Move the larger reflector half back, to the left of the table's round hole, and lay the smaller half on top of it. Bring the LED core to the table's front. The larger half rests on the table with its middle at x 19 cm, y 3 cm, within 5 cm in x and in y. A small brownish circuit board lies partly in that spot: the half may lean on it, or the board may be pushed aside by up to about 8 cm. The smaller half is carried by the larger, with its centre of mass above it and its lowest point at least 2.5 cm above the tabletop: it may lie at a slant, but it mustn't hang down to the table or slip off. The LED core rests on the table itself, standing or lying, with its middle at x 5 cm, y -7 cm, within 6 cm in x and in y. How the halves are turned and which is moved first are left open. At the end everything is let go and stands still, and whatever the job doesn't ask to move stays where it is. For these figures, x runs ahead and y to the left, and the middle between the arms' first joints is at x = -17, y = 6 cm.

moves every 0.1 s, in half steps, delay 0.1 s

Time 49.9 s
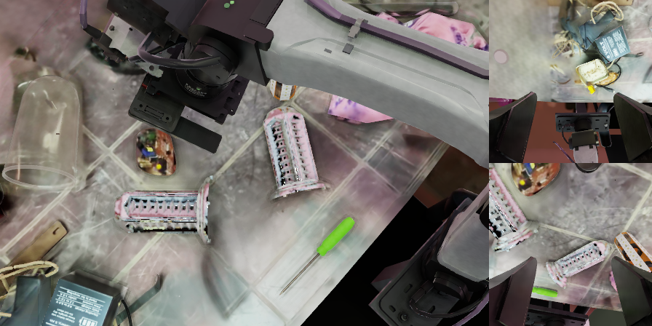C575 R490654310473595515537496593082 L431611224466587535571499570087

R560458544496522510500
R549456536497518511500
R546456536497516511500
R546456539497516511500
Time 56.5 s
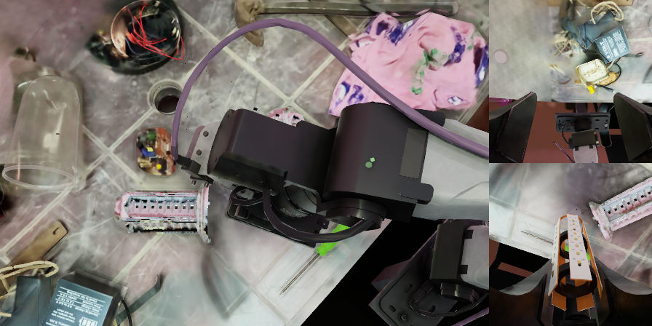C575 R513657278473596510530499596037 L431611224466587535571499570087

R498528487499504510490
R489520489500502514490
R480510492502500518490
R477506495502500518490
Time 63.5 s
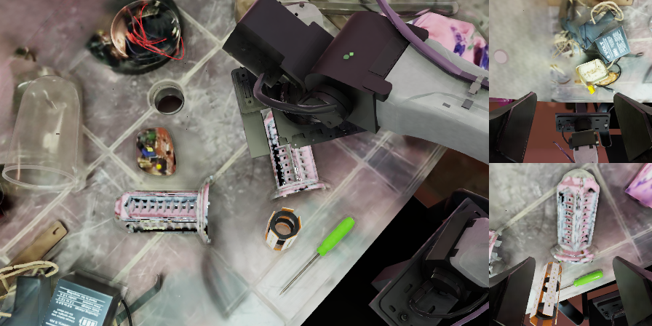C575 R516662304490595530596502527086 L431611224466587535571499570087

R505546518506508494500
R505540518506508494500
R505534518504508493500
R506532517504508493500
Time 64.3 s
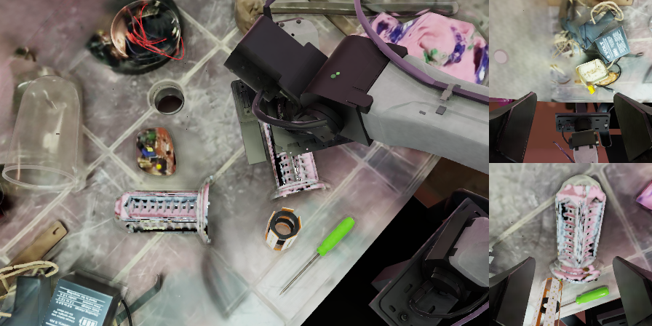C575 R515671305489595531597503526086 L431611224466587535571499570087

R511520511503506491500
R511516511503506491500
R511514511501506490500
R514514511503506489500
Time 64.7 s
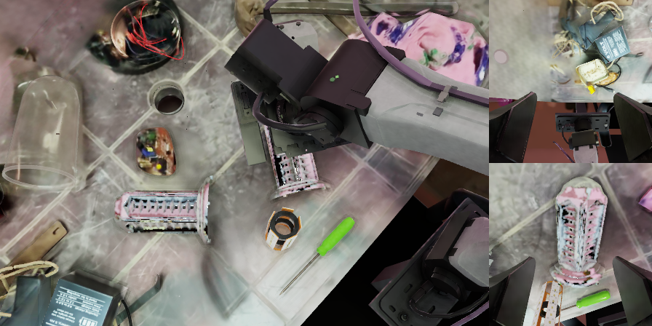C575 R515672305488594531597504525086 L431611224466587535571499570087

R514514511503506489500
R514514511503506489500
R513514510501506490500
R513514510501506490500
R513514510501506490500
R513514510501506490500
R514514508501506490500
R511510508501506490500
R510504507503504494500
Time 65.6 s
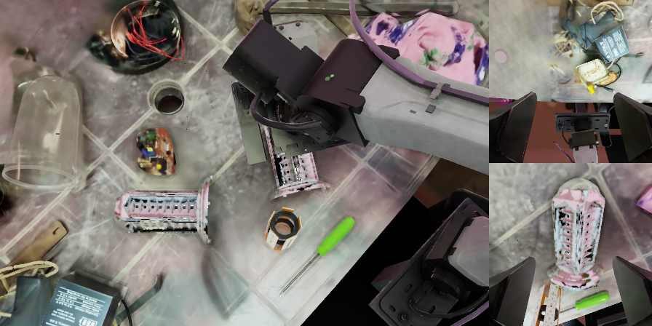C575 R515673306491595531597502525086 L431611224466587535571499570087

R509502506501504496500
R507502504
R507502504
R506502503
R506502503
R506502503
R506502503
R506502503
R506502503
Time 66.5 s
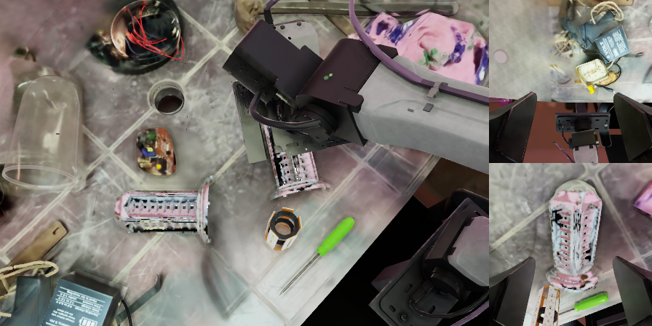C575 R516673306492594532597501524086 L431611224466587535571499570087

R504502501
hold
hold
hold
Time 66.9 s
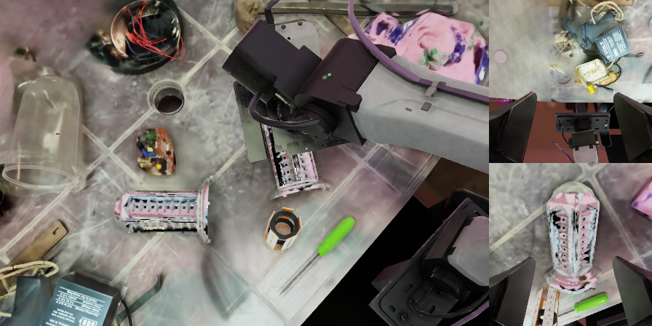C575 R516674306493594532597500523086 L431611224466587535571499570087

hold
R500524503499504499500
R499550504499510499500
R499558504500508500500
R496550504501506501500
R489532509506502506500
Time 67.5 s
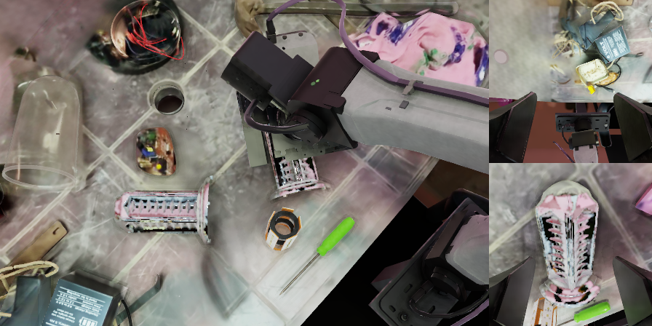C575 R518681306497595530598497520086 L431611224466587535571499570087

R486524512507502507500
R490522507504500504500
R492520506
R493514504501500504460
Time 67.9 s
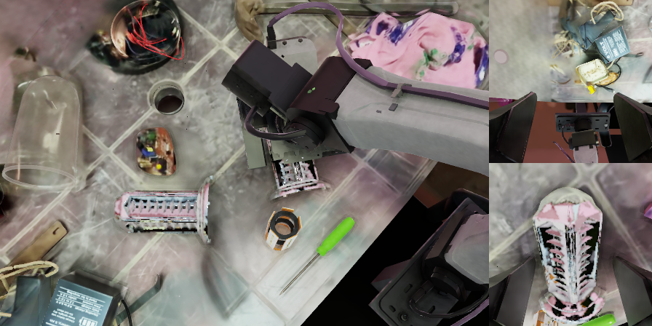C575 R517684307496595532598498518086 L431611224466587535571499570087

R496514501501500501460
R503514497500500500460
R503514497499500499460
R503514497499500499460
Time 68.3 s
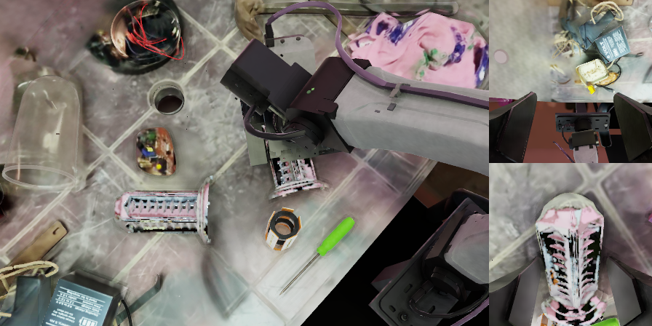C575 R516684307494594533598499518072 L431611224466587535571499570087

R493468502
R483422506
R465402505499490499490
R456402496499480499490
R470434479493464493490
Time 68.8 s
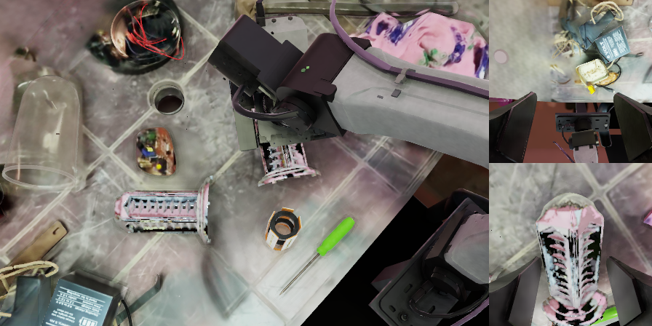C575 R510674311492594534598502518072 L431611224466587535571499570087

R478460465488452486490
R475476462487444485490
R465480461486438489490
R457478458486436492490
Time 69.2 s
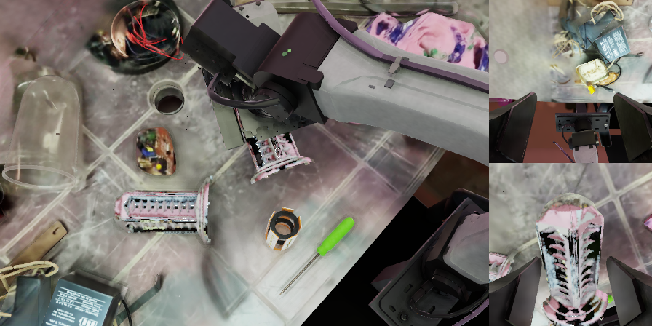C575 R506668309490594532594498535072 L431611224466587535571499570087

R451478458486436495490
R448480456486434495490
R450482454484434493490
R450482454484434493490
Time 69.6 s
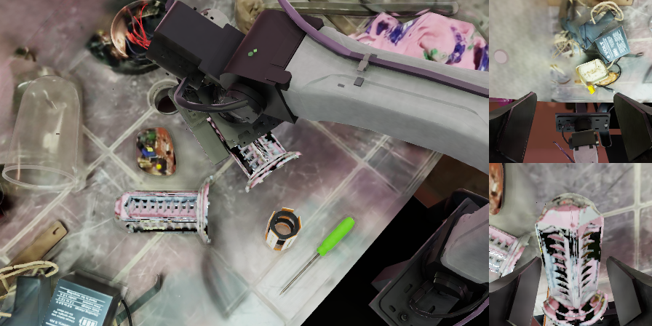C575 R497665306486596525579496562072 L431611224466587535571499570087

R450482454484434496490
R453484451484434496490
R454484450483434495490
R443484444484436493490
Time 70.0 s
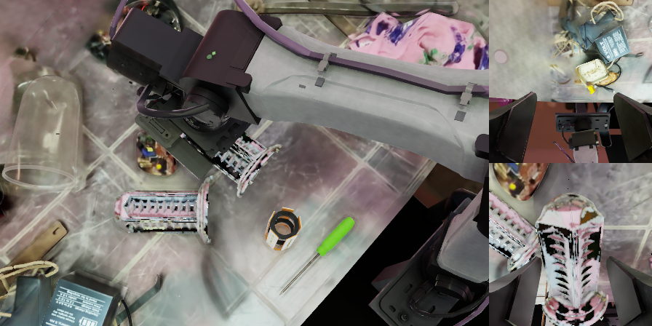C575 R490664302483597518562496579072 L431611224466587535571499570087

R433484437487438493490
R447488443489450495490
R448490439489450495490
R445490439489450492490
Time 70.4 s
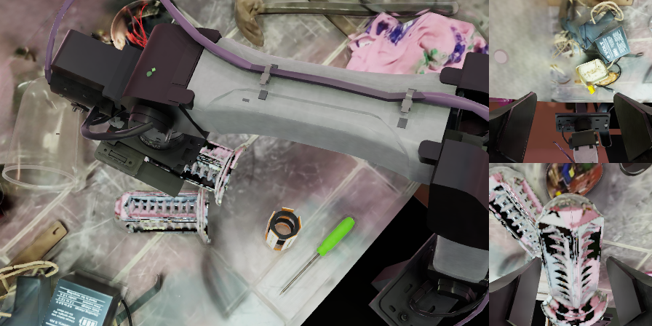C575 R479663296482598512538496592072 L431611224466587535571499570087

R451490447490458493490
R450496440489454492490
R461500440487454490490
R462500447489458492490
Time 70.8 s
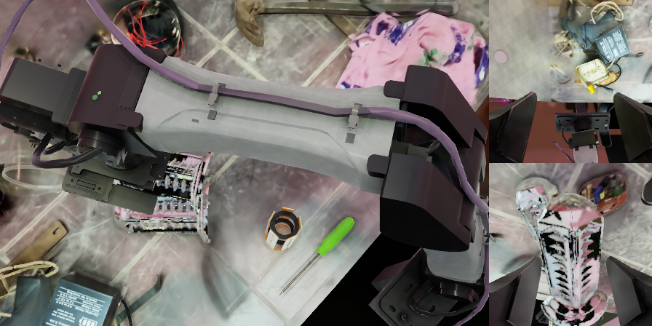C575 R470662291483598509522495597072 L431611224466587535571499570087

R477514452490466493490
R491522461490474493490
R495524468489480495490
R494526472490484496490
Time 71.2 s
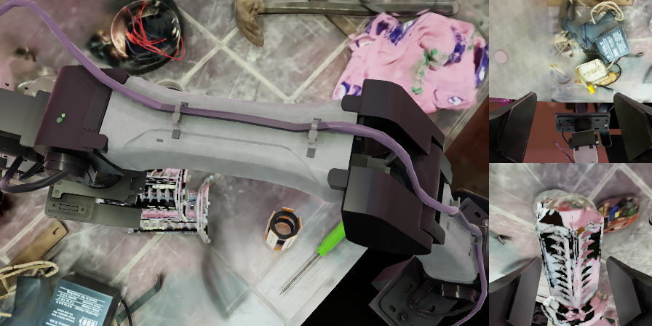C575 R466665288485599506510496599072 L431611224466587535571499570087

R492526470490484499490
R490524470490486499490
R490526470490486499490
R487528470490486502490
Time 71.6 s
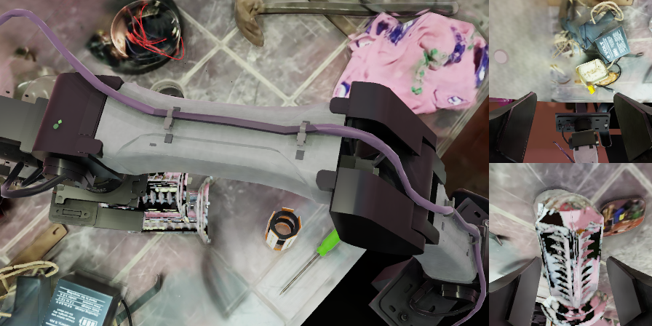C575 R466667287487599505508496600072 L431611224466587535571499570087

R485528472490486502490
R488522472490486502490
R488516472490488502490
R491512472490488502490
